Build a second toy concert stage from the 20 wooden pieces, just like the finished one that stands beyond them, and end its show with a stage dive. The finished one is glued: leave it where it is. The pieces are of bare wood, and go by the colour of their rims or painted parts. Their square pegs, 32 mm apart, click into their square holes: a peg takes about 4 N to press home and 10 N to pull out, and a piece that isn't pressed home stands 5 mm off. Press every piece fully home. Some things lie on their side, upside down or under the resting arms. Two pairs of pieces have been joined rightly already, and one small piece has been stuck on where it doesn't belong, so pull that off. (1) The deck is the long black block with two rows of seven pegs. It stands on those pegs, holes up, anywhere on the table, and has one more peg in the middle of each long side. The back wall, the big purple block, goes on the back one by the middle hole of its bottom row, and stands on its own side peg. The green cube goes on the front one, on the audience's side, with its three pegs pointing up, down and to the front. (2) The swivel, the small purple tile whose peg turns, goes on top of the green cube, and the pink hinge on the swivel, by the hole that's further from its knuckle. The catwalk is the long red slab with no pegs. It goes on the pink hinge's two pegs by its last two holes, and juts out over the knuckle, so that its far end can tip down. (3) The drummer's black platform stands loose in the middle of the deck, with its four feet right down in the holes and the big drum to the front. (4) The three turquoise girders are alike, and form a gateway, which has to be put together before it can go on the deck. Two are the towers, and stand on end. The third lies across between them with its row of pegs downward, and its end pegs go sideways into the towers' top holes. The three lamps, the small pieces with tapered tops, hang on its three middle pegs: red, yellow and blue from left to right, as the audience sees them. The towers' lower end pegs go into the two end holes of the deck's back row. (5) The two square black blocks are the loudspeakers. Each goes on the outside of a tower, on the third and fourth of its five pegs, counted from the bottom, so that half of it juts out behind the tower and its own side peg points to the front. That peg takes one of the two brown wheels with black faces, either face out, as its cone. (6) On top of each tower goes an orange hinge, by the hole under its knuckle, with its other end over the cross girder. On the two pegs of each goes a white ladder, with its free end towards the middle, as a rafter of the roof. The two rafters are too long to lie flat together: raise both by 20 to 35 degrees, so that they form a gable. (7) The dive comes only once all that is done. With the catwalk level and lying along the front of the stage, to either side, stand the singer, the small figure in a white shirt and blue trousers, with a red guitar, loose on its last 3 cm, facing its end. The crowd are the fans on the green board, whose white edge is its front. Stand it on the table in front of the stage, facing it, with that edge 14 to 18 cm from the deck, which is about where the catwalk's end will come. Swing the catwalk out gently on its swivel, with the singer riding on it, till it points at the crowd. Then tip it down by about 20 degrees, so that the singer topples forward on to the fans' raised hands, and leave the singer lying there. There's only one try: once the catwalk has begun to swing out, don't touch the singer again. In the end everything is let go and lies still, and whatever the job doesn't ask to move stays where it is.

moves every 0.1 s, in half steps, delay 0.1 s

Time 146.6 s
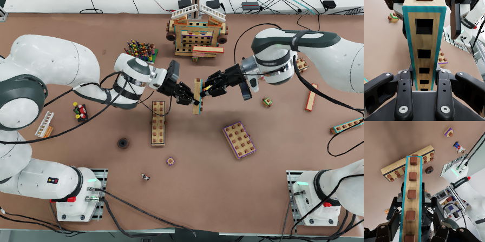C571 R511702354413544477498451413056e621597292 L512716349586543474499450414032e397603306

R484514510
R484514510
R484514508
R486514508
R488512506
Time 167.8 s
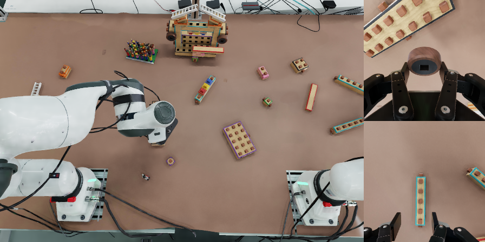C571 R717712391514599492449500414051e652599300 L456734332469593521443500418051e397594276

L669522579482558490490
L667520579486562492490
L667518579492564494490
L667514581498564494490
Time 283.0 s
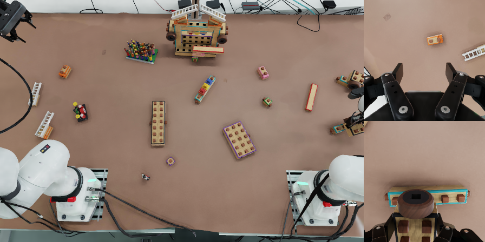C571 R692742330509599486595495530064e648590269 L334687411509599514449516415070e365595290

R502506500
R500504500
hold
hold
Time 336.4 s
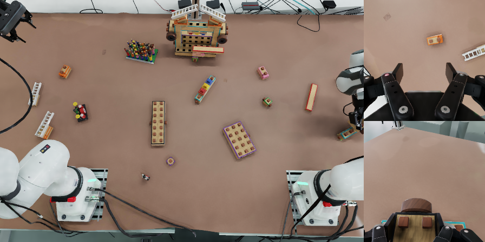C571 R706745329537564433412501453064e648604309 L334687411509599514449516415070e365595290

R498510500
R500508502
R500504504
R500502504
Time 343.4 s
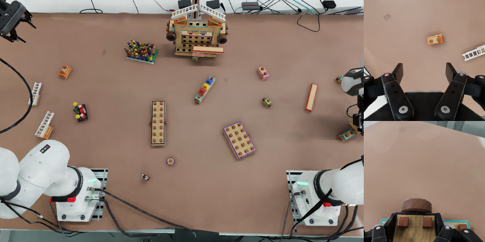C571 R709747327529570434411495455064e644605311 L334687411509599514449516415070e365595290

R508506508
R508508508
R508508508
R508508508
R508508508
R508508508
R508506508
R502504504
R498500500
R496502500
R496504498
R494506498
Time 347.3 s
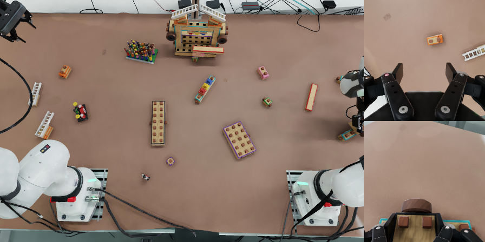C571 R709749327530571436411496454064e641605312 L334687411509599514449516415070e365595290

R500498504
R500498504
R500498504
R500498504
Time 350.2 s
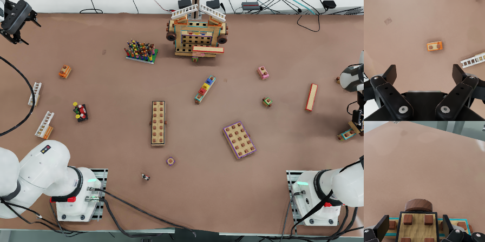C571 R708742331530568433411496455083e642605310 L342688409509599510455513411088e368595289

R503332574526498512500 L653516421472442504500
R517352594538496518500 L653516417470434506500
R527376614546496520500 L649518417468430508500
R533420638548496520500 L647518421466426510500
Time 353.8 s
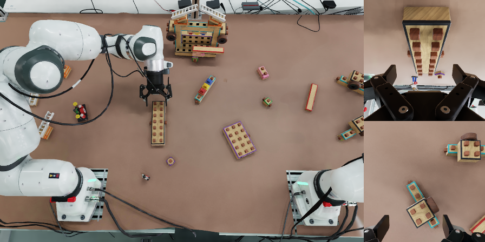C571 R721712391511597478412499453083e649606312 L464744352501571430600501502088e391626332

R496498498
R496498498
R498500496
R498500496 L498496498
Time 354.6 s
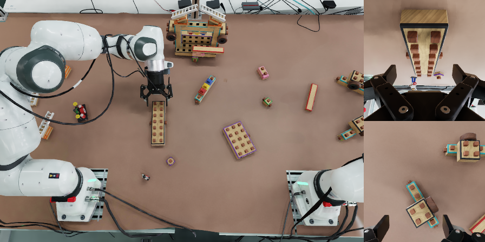C571 R720712391510597478412499453083e649606311 L464744352501571429600500502088e391627333

L496496498
L496496498
L496510486
L496524472
L496542454
L498558440
L498560438
L498558440
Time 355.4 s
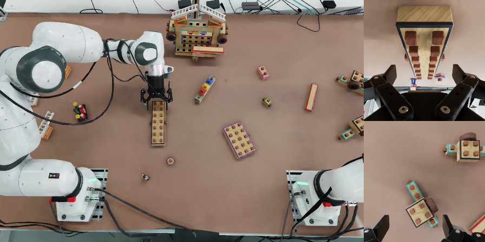C571 R720712391510597478412499453083e649606311 L464749347501570429600500502088e391628333

L498546454
L498536464
L498524476
L498516486
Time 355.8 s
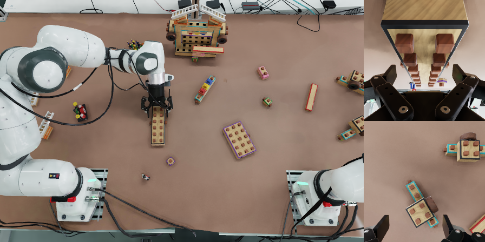C571 R720712391510597478412499453083e649606311 L464755341501570429600500502088e392628333

L498512490
L498510492
L498510492
L498510492
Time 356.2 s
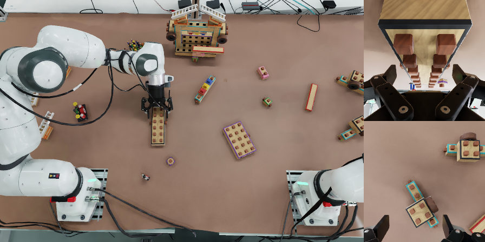C571 R720712391510597478412499453083e649606311 L464755341501570429600500502088e392628333

L498508492
L498504494
hold
hold
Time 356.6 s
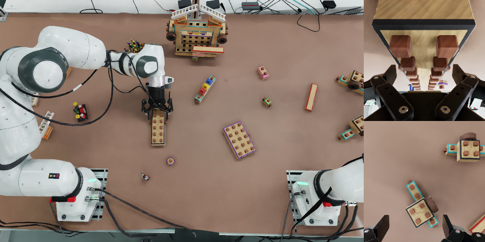C571 R720712391510597478412499453083e649606311 L465757339501570429600500502088e392628333

L496498504
L496498504
L496496502
L498496502
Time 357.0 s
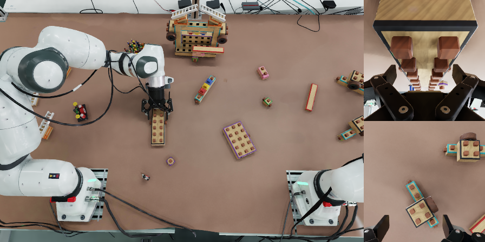C571 R720712391510597478412499453083e649606311 L464757340501571429600500502088e392628333

hold
hold
hold
hold
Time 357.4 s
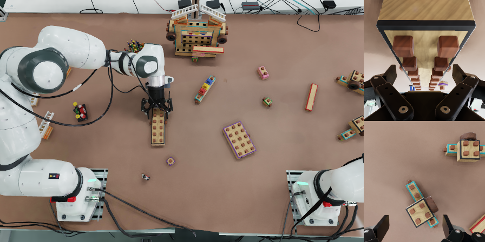C571 R720712391510597478412499453083e649606311 L464756340501571430600501502088e392628333

hold
L500500498498498498460
L502500498498498498460
L502498498498498498460
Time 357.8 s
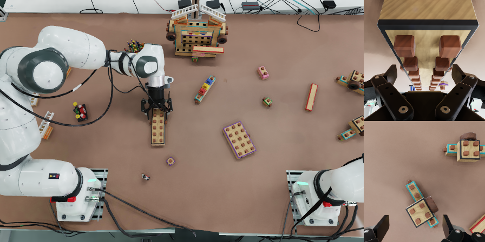C571 R720712391510597478412499453083e649606311 L464756340501571430600501502078e392628333

L504498498500498498460
L504498498500500498460
L502498498500500498460
L502498498500500498460
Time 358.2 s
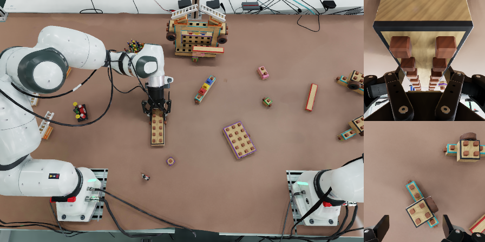C571 R720712391510597478412499453083e649606311 L464757340501571430600501502064e392628333

hold
hold
hold
hold
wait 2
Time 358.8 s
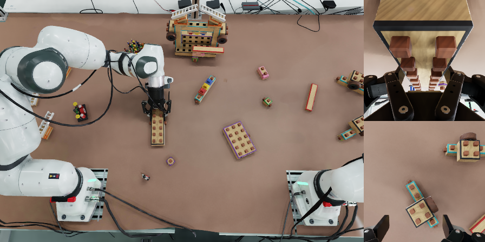C571 R720712391510597478412499453083e649606311 L464757340501571430600500502064e392627332

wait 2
R470500494498490506505 L504470502
R438500488496480512505 L506440502
R390498477494464524505 L516396506498502492490
R350496471492450534500 L522362508500506486490
R328492465492440542500 L532360512502514464490
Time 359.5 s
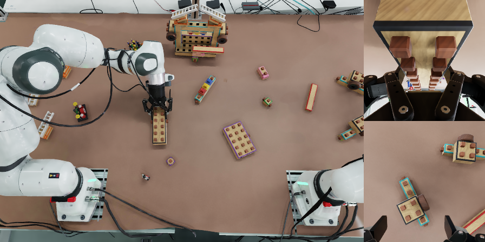C571 R712713390507597477418493443088e648604309 L467749340504571429600496503064e391624330

R320488461494432548500 L538370514504520444490
R326488461498430550500 L542398514507524430490
R334490461500430552500 L544420512507524424490
R344492461502430552500 L552442516509522422490
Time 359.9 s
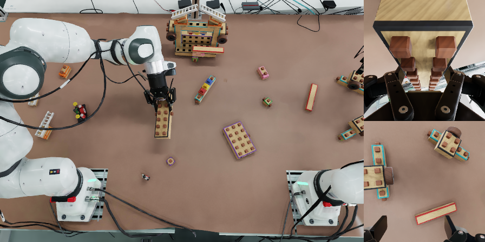C571 R683713385492596473452473417088e646600302 L475728342520569431592463490064e385616324

R350492463504430554500 L564452519511522420490
R356492465508430554500 L576458523515520418490
R360492469510430554500 L586460525517520416490
R364492469514432554500 L596462527517518414490
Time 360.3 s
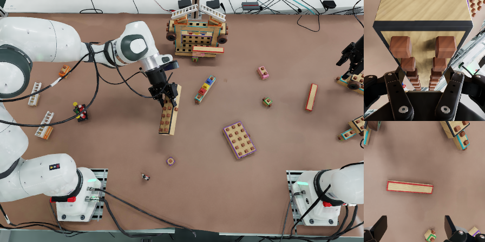C571 R661713380476592470494468405088e644597298 L484722345539563433568431475064e379616324

R366490469516434554500 L600460529517516414490
R368490471518436556500 L604458533519514414490
R368488471520436556500 L606454535519512416490
R370488471524438556500 L602452537517508424490
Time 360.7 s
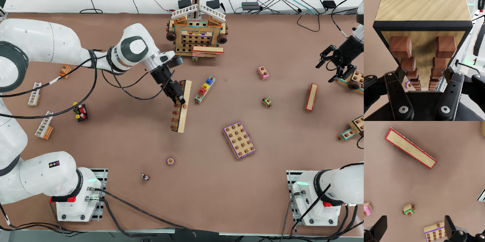C571 R644712376463587468531479407088e643597297 L495718347554554436537416460064e374621329

R372488471526438556500 L598450541515506432490
R372488471528440556500 L588450543510504444490
R372488471530442558500 L580452543506502452490
R372488473532444558500 L558462538502498466490
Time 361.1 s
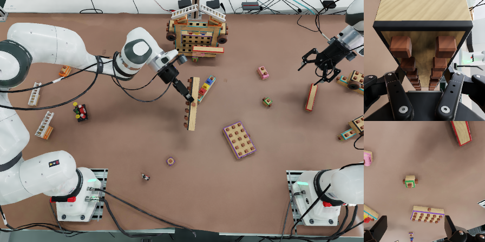C571 R624712373450579465563505422088e642597297 L506714348565543438509414450064e371629334

R372488473534446560500 L542470532498498478490
R372490473538448560500 L530478526496498486490
R372490473540450560500 L524478524496498490490
R370492473542452560500 L522478524496498492490
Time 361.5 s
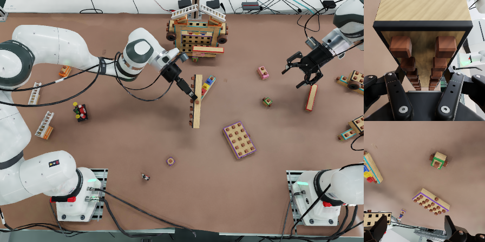C571 R602711368437567462576544452088e640597297 L509713350568539438502415448064e371634337

R368494475542454560500 L522480522494498492490
R366496475544456560500 L520484518494498494490
R364498477546458560500 L514490512494500494490
R360502479548462560500 L508494504494500498490
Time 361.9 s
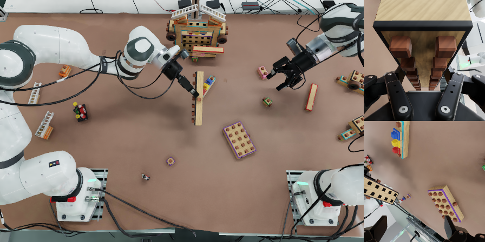C571 R585709364428557461567571480088e637597297 L511711353570537439500414448064e371635338

R356506481548464560500
R348510483550468560500 L498498498
R342512483552470560500 L496498496
R336514483552472558500 L494498496
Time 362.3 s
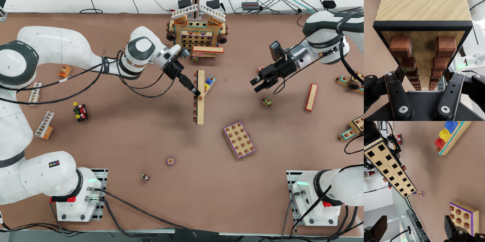C571 R563708359419543460541590513088e634598299 L513710353571534438498413450064e371638339

R332512483550476558500 L494500498
R346512485542482548500 L494502498
R360512491536486540500 L494504500
R384512499526490530500 L492504500
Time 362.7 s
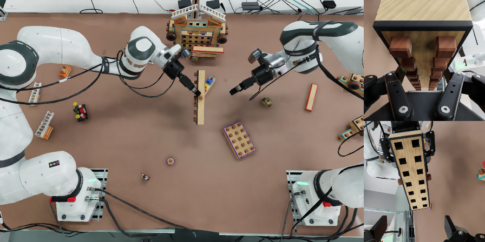C571 R538708352414530458510590543088e627601303 L513710353571534438499413451064e371638339

R400512503518494524500 L494504500
R430510511510498516500 L494504500
R456510518504500510500 L494504498
R474506522500502506500 L494504498
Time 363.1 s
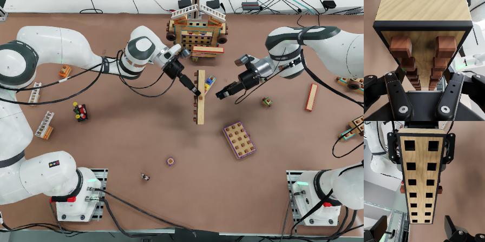C571 R527709349413526458501586550088e624603305 L513710353571534438499413451064e371637339

R480504524 L494504498
R480502524 L494506496
R480502522 L496506496
R484504518 L496506496
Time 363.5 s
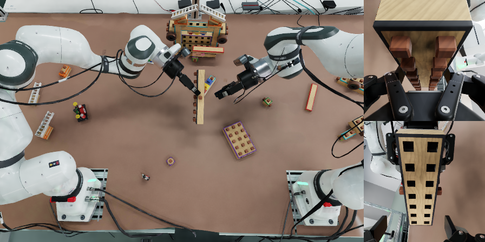C571 R527709350413526458501586551088e623604306 L512710353571535438500413450064e371636338

R488506512 L498504496
R492506506
hold
hold
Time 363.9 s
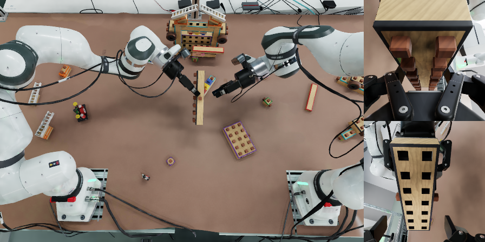C571 R525711352412525459501587550088e623605308 L512710353570535438500413451064e371636338

R504492498
R504492498
R504492496
R504492494
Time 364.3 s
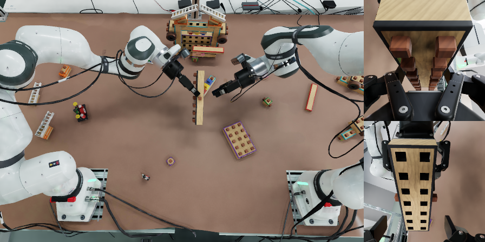C571 R525711353412524459500587550088e623606309 L512710353570535438500413450064e371636338

R502492494
R504494494
R504494496
R504496496
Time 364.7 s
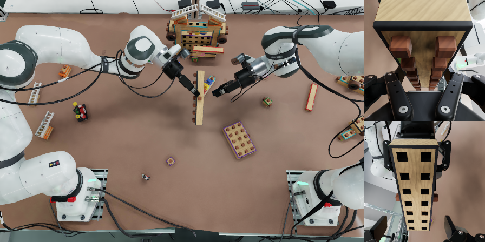C571 R524710352412524458500587550088e623606309 L512710353570535438500413450064e371636338

R486500488500500500487
R470506480500500500487
R448512468500500500487
R434524459
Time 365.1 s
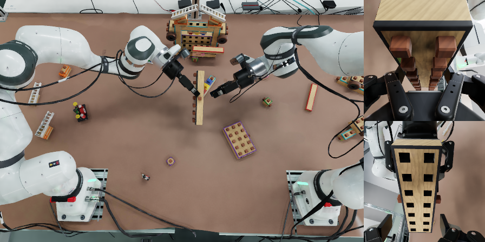C571 R522709351412522458499587549075e622606308 L512710353570535438500413450064e371636338

R432532459
R438538464
R450536474
R460534482498502498500
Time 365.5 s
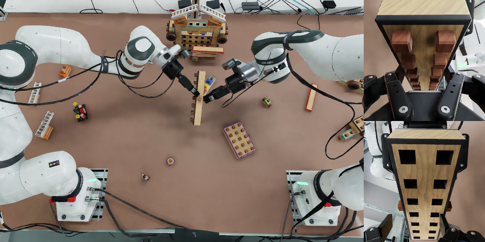C571 R514710346412523458499587550075e620606307 L511711353570536438500413450065e371636338

R466528488 L506494504
R472526490 L510494504
R474524492 L510494502
R476524496 L508494504
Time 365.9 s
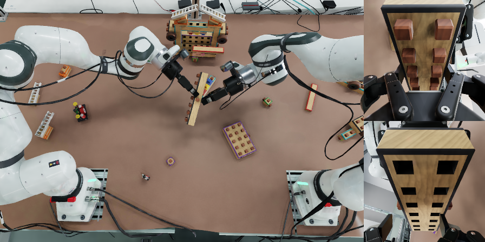C571 R512711344412523458499587549075e619606307 L511711352570536438500413450064e371636338

R478524496 L508496502
R478524498 L506498502
R480522498 L506498502
R486516502 L506498502
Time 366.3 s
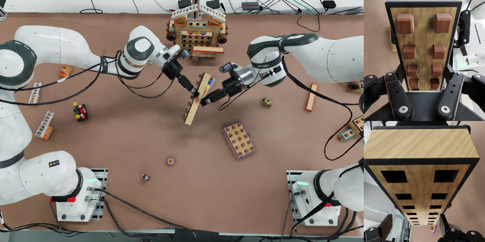C571 R511713343412523458500587549075e618607308 L511711353570536438500414450064e371636338

R490506508 L506498502
R498500510
R506498510 L498504502
R510498506 L494504504
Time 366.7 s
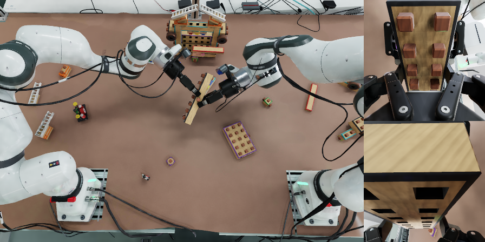C571 R508714343412523458499587549075e616608309 L513710352570536438499414449064e372636338

R512498502 L492506504
R512498502 L494504502
R510498500 L496502500
R510498498
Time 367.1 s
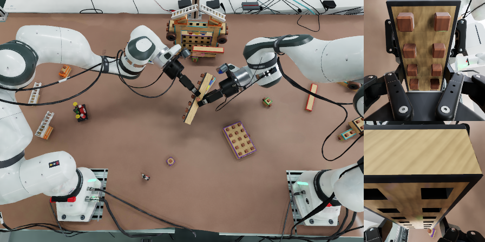C571 R508714344412523459500587549075e616608309 L512711353570536439500414449064e372636338

R508498494 L498498498
R506498492 L498498496
R506498492 L498498496
R506498492 L498498496
R506498490 L498498496
R506498490 L498498498
R506496492
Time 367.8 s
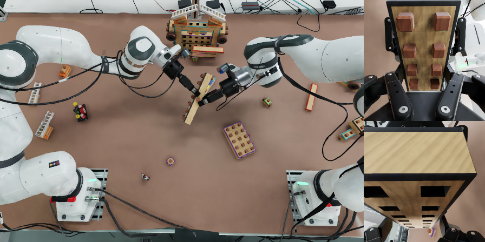C571 R509715344412523459500587549075e616608309 L512711353570536438500413450064e371636338

R506496494
R504496498
R504496498
R502494498
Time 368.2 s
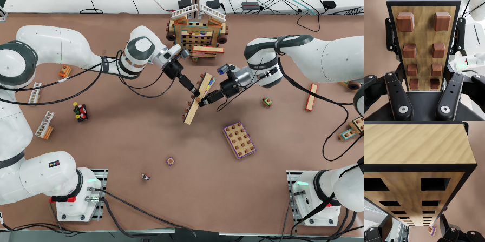C571 R509715344412523458500587549075e616608309 L512711353570535438500413450064e371636338

R502496498
R502496498
hold
hold
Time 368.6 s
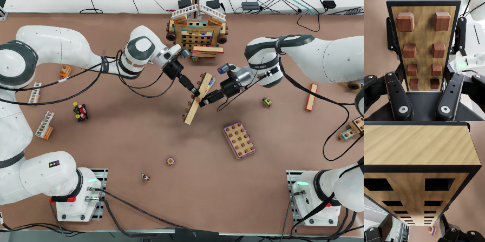C571 R510714343412523458500587549075e617608308 L512710353570535438500413450064e371636338

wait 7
R498504502
R498504504
R498504504
R498504504
R496504502
R496504502
R496504502
R496504502
R496504502
R496504502
R496504502
R496504502
R496504502
R496504502
R496504502
R496504502500500498460
R496504502500500498460
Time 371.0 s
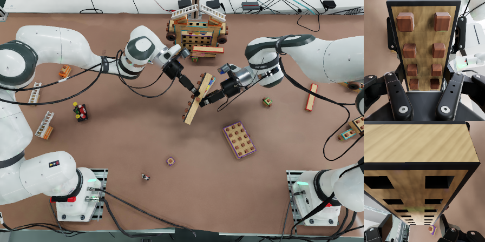C571 R510714343412523458500587549075e617607308 L512710353570535438500413450064e371637338

R496502502500500498460
R496498500500498500460
R496498500500498500460
R496498498500498500460
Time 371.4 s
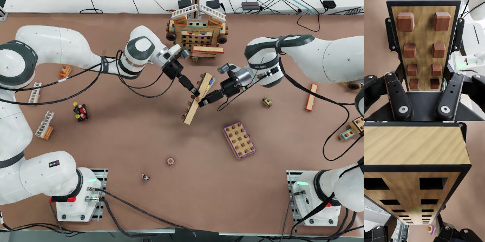C571 R510715344412524459501587549063e617608308 L512710353570535438499413450064e371636338

hold
hold
hold
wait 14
L500498500502500500519
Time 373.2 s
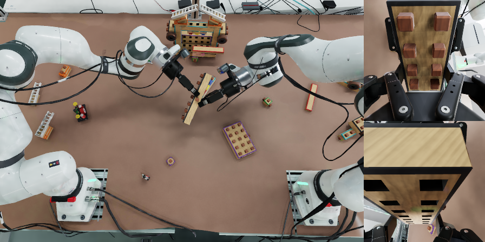C571 R510715344413524458501587549064e617608309 L512710353570535438499413450064e371636338

L498498500502500500519
L498498500502500500519
L496500498500500500513
R508502506 L490508496
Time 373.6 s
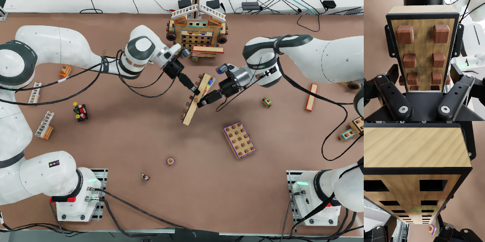C571 R508714343413524457500587550064e616608308 L513709353571535439499414449083e371636338

R514502510 L486512498
R516502512 L484512498
R514500510 L486510498
R510500506 L488506496
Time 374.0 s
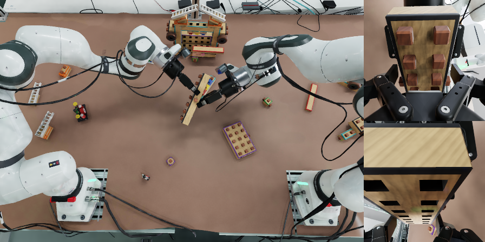C571 R508715343413524457500587550064e616608309 L513710353571535439500414449083e371636338

R506498498 L492500496
R504498494 L494496496
R502498492 L496496498
R502498492 L498496500
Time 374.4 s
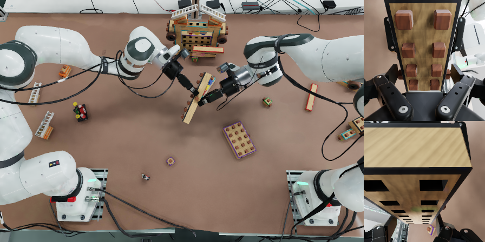C571 R509715345412524458500587549064e616608309 L512710353571535438500413450083e371636338

R502498494
R500498496
hold
hold
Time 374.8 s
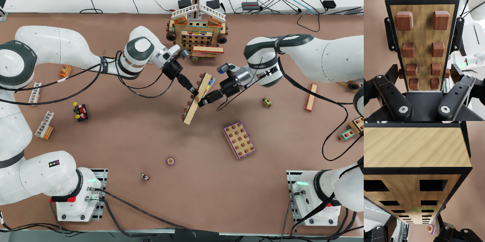C571 R509715344413524458500587549064e616608309 L511710353570535438499413450083e370636338

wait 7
R524502492504500498490 L476490520
R550508488506500494490 L454478540
R548518480520494476490 L410474559504500504500
R540526476536490458490 L375474573506500506500
R520526472548484442490 L347486571512500512500
